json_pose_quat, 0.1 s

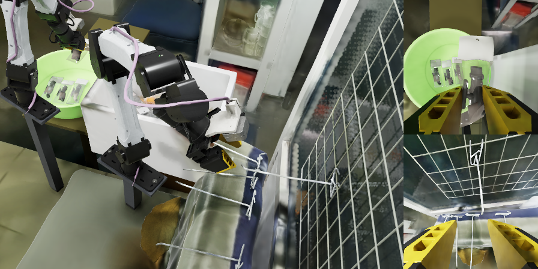R -24 -527 694, 31 -78 -55, -95 -32 -8, 51. L 341 349 311, 43 1 -90, 36 -92 16, 30. Camera -490 -666 1300, 59 28 -76, 54 -83 12
{"right": {"position": [-0.024, -0.527, 0.694], "rotation": [0.247, 0.703, -0.531, 0.403], "gripper": 0.051}, "left": {"position": [0.341, 0.349, 0.311], "rotation": [0.040, 0.956, 0.195, 0.215], "gripper": 0.030}}

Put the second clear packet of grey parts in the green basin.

{"right": {"position": [-0.033, -0.543, 0.704], "rotation": [0.281, 0.705, -0.512, 0.404], "gripper": 0.050}, "left": {"position": [0.339, 0.361, 0.300], "rotation": [0.028, 0.953, 0.224, 0.203], "gripper": 0.026}}
